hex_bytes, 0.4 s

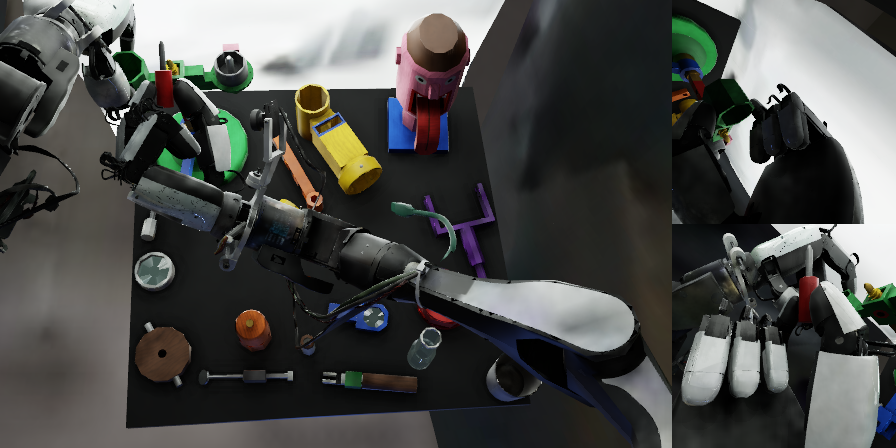R -174 601 389, -35 22 91, 90 36 26, 14, tips 43 86 59, 44 47 64, 24 70 -1, 38 69 -17, 50 68 -32. L -237 659 452, 36 93 6, -8 -3 100, 42, tips 22 -101 77, 22 -31 79, 20 -72 15, 37 -71 4, 53 -69 -8. Camera 854, 0 93 37, 100 0 0

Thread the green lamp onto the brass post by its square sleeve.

800800800800800800FFF80080080080080080080080080080080080080080080081F7FE84C7FC80A801FFF800800800800800800800800800800800800800800800
